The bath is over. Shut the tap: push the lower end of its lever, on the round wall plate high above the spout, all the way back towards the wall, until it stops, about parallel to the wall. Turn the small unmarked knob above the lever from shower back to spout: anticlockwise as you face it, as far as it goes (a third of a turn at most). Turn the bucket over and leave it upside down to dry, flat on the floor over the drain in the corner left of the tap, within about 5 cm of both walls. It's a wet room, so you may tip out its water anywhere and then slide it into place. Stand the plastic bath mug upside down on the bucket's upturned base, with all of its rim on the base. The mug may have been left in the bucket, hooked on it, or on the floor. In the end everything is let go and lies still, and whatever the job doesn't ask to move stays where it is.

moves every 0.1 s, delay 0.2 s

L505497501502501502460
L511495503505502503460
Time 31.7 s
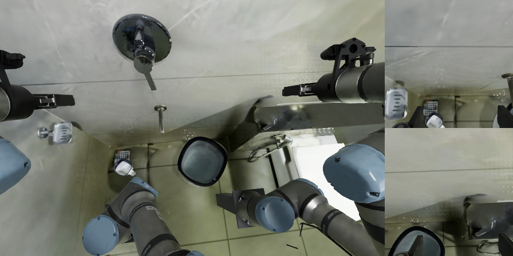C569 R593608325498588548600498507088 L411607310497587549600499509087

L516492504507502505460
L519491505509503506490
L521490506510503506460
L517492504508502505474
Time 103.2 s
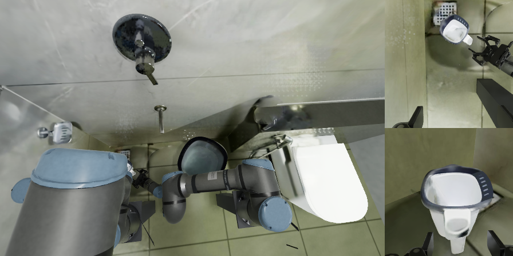C569 R405835278426553543550500587067 L383716250500600500600501509087

R492506505
R493506505
R493505504
R494505504
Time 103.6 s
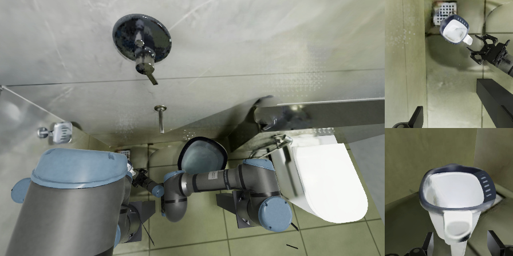C569 R403836279426553543550500587067 L383716250500600500600501509087

R495504504
R495504503
R496504503
R496503503
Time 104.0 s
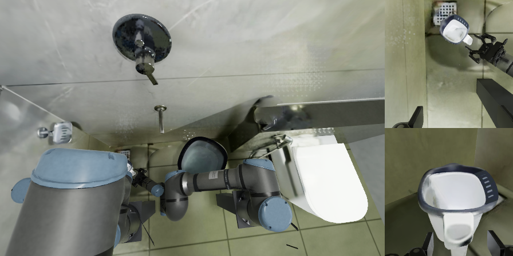C569 R402837280426553543550500587067 L383716250500600500600501509087

R497503503
R497503503
R497503502
R497503502
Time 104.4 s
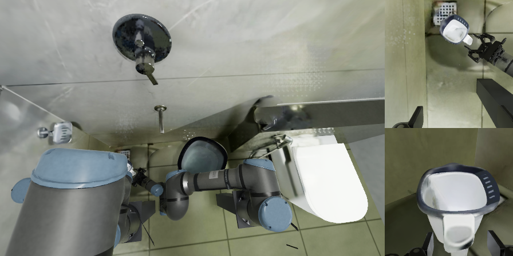C569 R401838280426553543550500587067 L383716250500600500600501509087

R497502502
R497502502
R497502502
R497503502
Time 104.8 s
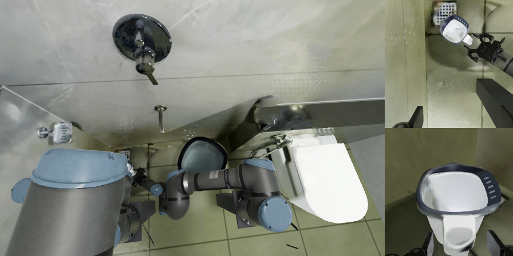C569 R400839281426553543550500587067 L383716250500600500600501509087

R497503502
R497503503
R498502502
R499502502
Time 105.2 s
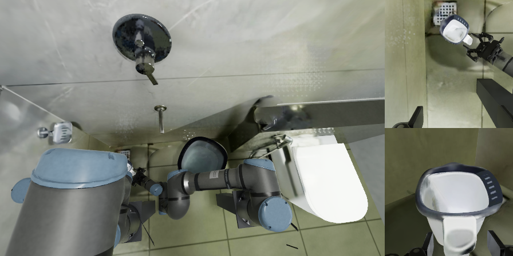C569 R399839281426553543550500587067 L383716250500600500600501509087

hold
hold
hold
R500500501499500500460
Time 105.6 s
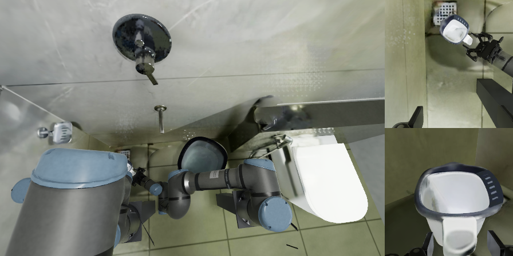C569 R399840281426553543550500587067 L383716250500600500600501509087

R500500501499500500460
R500500500499500500460
hold
R499499500500500500460
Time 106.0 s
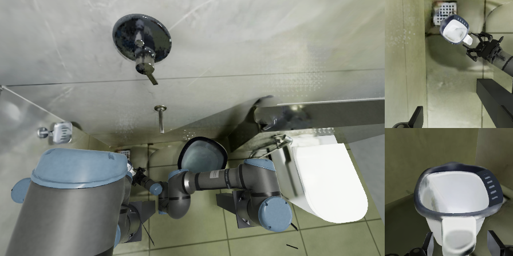C569 R399840282426553542550500587054 L383716250500600500600501509087

R499498500500500500462
R499498500500500500468
R499498500500500500468
R499498500500500500468
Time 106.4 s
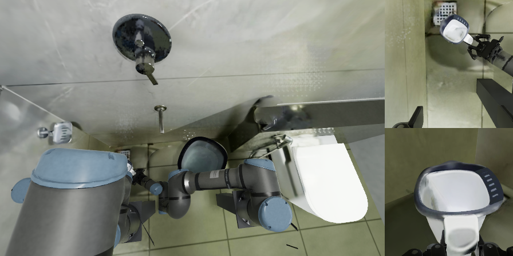C569 R399840282427553542550500587033 L383716250500600500600501509087

R498498500
R498498500
R498498500
R498498500
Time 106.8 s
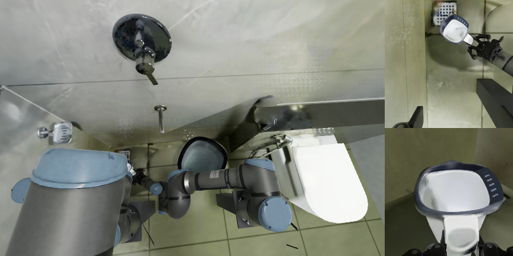C569 R399840282427553542550500587033 L383716250500600500600501509087

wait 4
R503495499
R505490499
R507484498
R509481498
R509478497
R509480498
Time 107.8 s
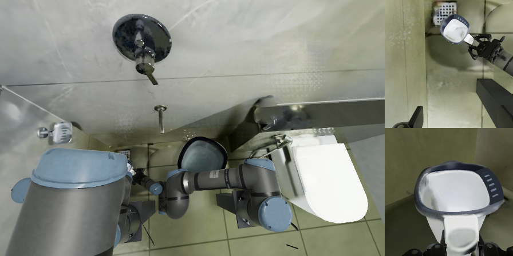C569 R400837281427553542550500587033 L383716250500600500600501509087

R509480498
R509480498
R509479498
R509478497
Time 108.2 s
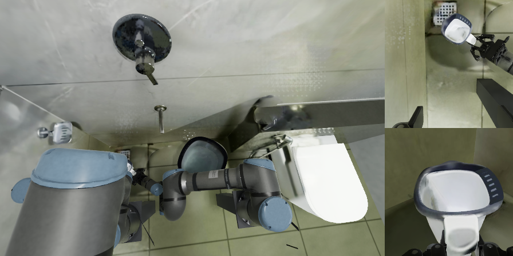C569 R402832281427553542550500587033 L383716250500600500600501509087

R510477497
R508480497
R506485498
R504491499
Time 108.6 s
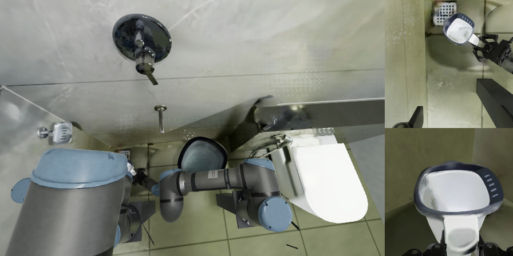C569 R404827280427553542550500587033 L383716250500600500600501509087

R502495499
R501497499
R501499499
hold
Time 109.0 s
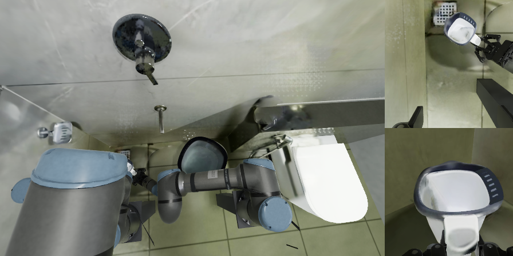C569 R405825280427553542550500587033 L383716250500600500600501509087

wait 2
R506499498
R511499495500501500490
R516499493
R519499492
R521499491500502500490
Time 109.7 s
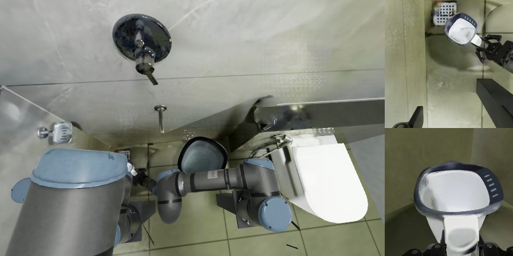C569 R407825279427553542550500587033 L383716250500600500600501509087

R522499491
R523499491
R522499491500502500490
R522499491
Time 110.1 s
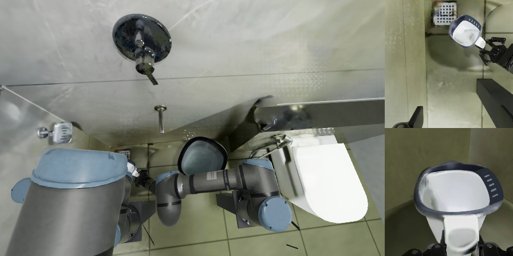C569 R412824277427553543551500586033 L383716250500600500600501509087

R522499490
R523498490500502500490
R523498490
R523498490
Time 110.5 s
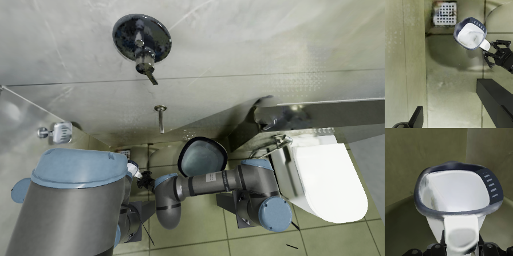C569 R417824275428553544552500585033 L383716250500600500600501509087

R523499491500502500490
R523499491
R522499491
R522499491500502500490
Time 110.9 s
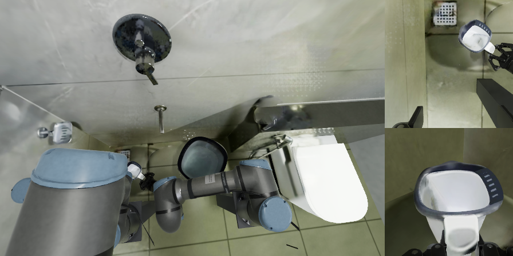C569 R423824273429553545554500584033 L383716250500600500600501509087

R522499490
R522499490
R523499490500502500490
R523499491
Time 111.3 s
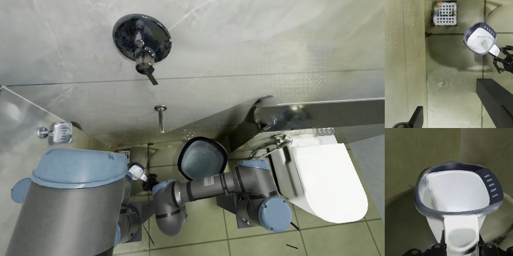C569 R428824270429553546555500584033 L383716250500600500600501509087

R523499491500502500490
R524499491
R524500491500502500490
R524500491
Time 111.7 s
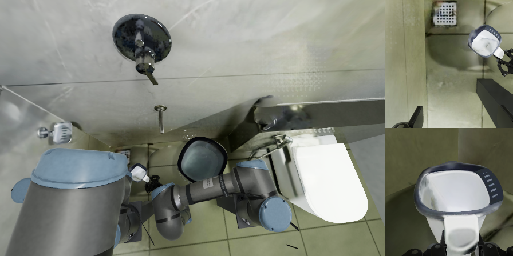C569 R433823268430553547556500583033 L383716250500600500600501509087

R524501491
R525501491501502500490
R525501491
R525501491
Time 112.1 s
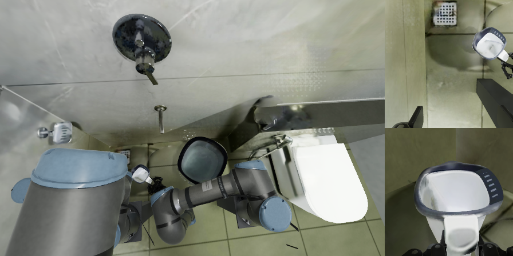C569 R438823265430553548557500582033 L383716250500600500600501509087

R525501492500502500490
R525500492
R525500492
R525500491500502499490
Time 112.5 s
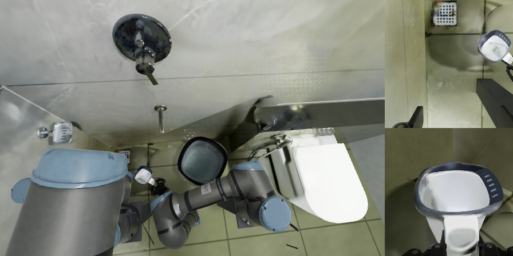C569 R444823263431553549558500581033 L383716250500600500600501509087

R525501491
R524501491500502499490
R524501491
R524501491501502500490
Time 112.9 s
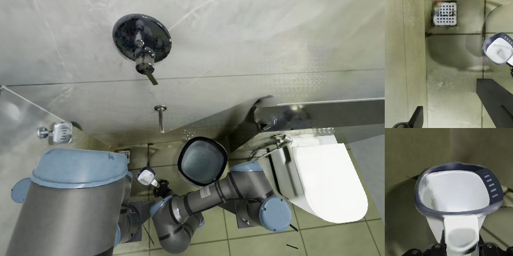C569 R449822260432553550559500580033 L383716250500600500600501509087

R525501491
R525501490501502500490
R524501491
R523501490500502499490
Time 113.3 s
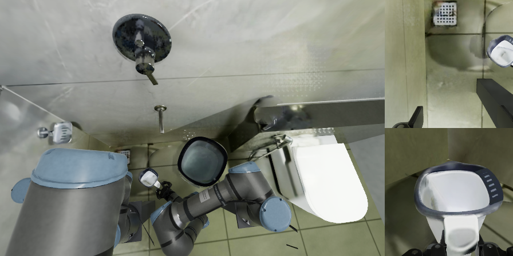C569 R455822258432553551561500580033 L383716250500600500600501509087

R523501489
R522501488500502499490
R522501487
R522502486500503500490
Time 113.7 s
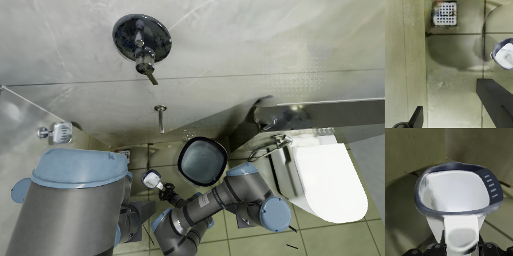C569 R460822255433553552562500579033 L383716250500600500600501509087

R522502486
R522502486
R521501487501502500490
R520501486
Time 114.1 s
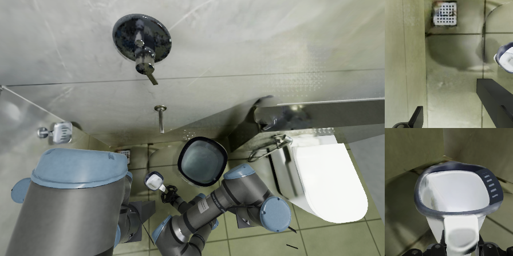C569 R464822251434553553563501577033 L383716250500600500600501509087

R518502485501502500490
R517502483501503500490
R516502482
R515501481
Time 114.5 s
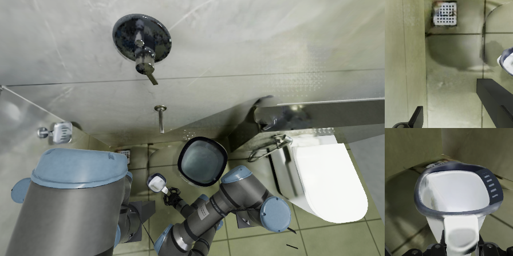C569 R469823247435553555565500576033 L383716250500600500600501509087

R515501481500503500490
R515501481
R515501481
R513501480500502500490
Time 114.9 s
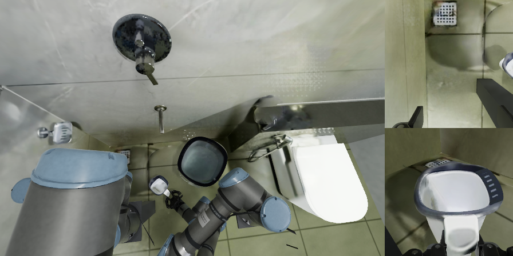C569 R473823242436553556566500575033 L383716250500600500600501509087

R512502479500502500490
R511502479500503499490
R510502478
R510502478500503499490
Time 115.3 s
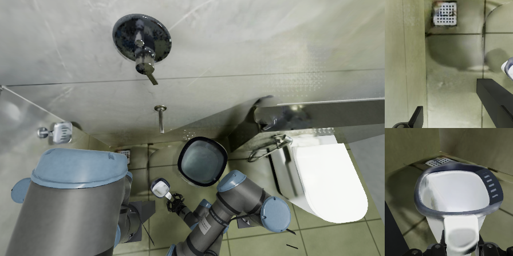C569 R475823237437553557568500574033 L383716250500600500600501509087

R510502478
R510503478501503500490
R509503478
R508503478
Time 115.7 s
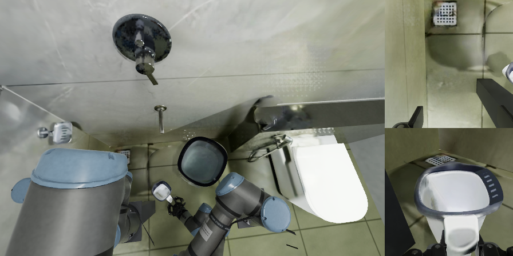C569 R478824232439553559569500572033 L383716250500600500600501509087

R507503478500502500490
R506503477500503500490
R506503477
R506503476
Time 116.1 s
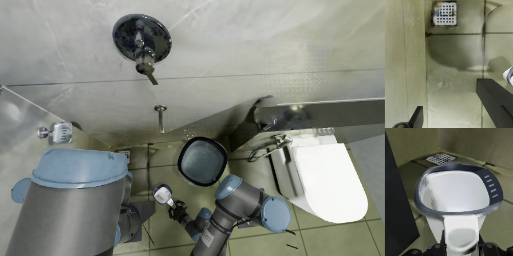C569 R479824226440553560570500571033 L383716250500600500600501509087

R505503476500503500490
R505503476
R505503476
R505503476500503500490
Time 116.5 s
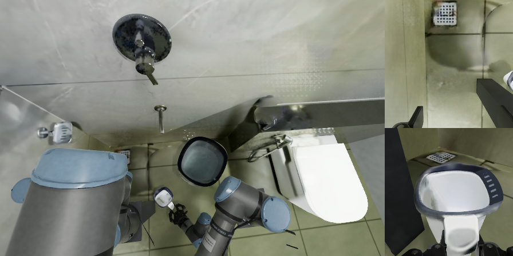C569 R480825221441553561572500569033 L383716250500600500600501509087

R505504476
R505504476
R504504476500503500490
R504503476
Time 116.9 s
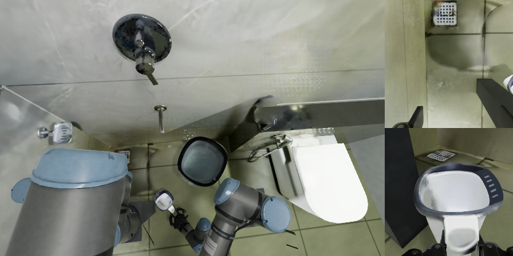C569 R481826215442553562573500568033 L383716250500600500600501509087

R504503476
R505503475500503500490
R505503476
R504506477
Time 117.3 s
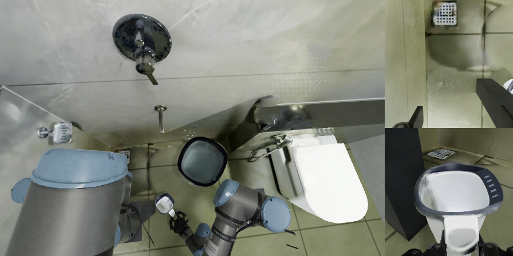C569 R482826209443553563575500566033 L383716250500600500600501509087

R504508477500502500490
R504510478
R504512479500502499490
R503512480
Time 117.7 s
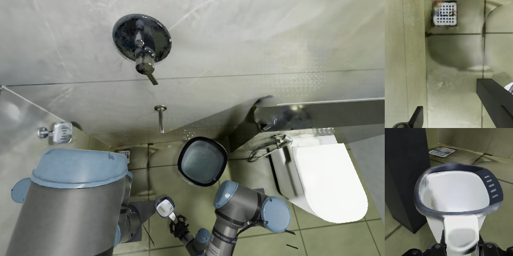C569 R483828204445553564576500565033 L383716250500600500600501509087

R503511482
R503510483500502500490
R503509487
R502509490
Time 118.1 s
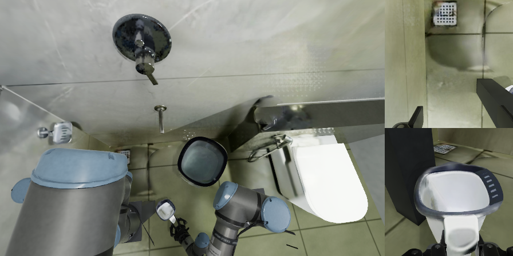C569 R484830199446553565577500564033 L383716250500600500600501509087

R502510492
R502511495
R502511496
R502511497
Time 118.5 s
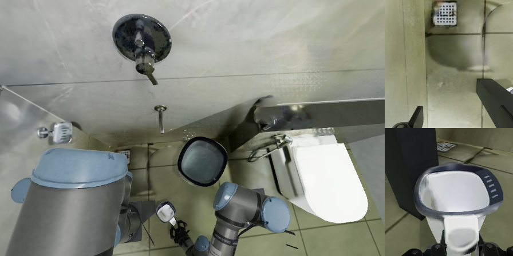C569 R484832196446553565577500563033 L383716250500600500600501509087

R502510497
R501509498
R501508498
R501507499
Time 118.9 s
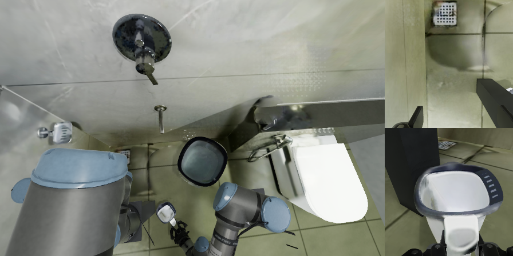C569 R484835194446553566577500563033 L383716250500600500600501509087

R501506499
R501506499
R502506500
R502506500
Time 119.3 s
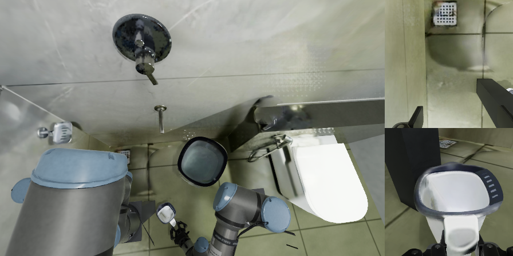C569 R484836194446553566577500563033 L383716250500600500600501509087

R502505500
R501505500
R501505500
R501505500
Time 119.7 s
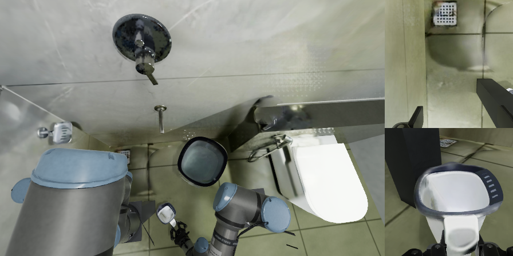C569 R484837193446553566577500563033 L383716250500600500600501509087

R501505500
R501505500
R501505500
R501505501
